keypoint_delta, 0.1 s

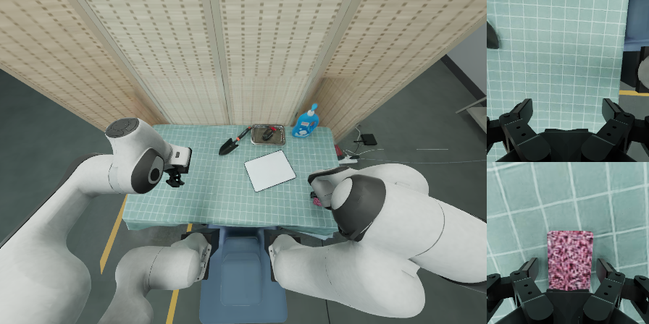R 459 876 115, -1 100 -1, 96 1 -27, 72. L -270 575 185, 1 100 -1, -2 -1 -100, 85. Camera 891, -1 92 38, 100 1 0

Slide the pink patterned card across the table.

R502501502498501501507500499
